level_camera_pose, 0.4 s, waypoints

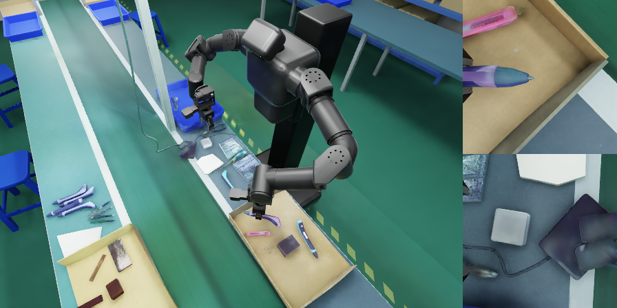R -125 983 999, 0 100 1, -59 0 81, 67. L 134 1058 506, 6 100 -2, 20 1 98, 20. Camera 1125, 1 78 63, 100 -1 0
R469746500500600501441500581067 L534764376506600498520501598020

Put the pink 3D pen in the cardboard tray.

R469746500500600501441500581066 L534776377507600498520500598033
